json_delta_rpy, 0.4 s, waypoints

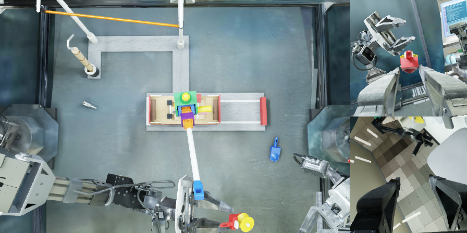R -193 -218 318, -62 77 -15, -35 -45 -82, 42. L -170 -100 239, -12 -91 40, -98 4 -19, 25. Camera -3 4 857, 8 2 -100, 1 -100 -2

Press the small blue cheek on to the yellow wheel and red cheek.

{"right": {"position": {"x": 9.3, "y": -73.8, "z": 27.6}, "rotation": {"roll": 9.1, "pitch": -30.5, "yaw": 18.0}, "grip": 0.74}, "left": {"position": {"x": 3.0, "y": -3.0, "z": -15.3}, "rotation": {"roll": 0.0, "pitch": 25.0, "yaw": -24.8}, "grip": 0.00}}
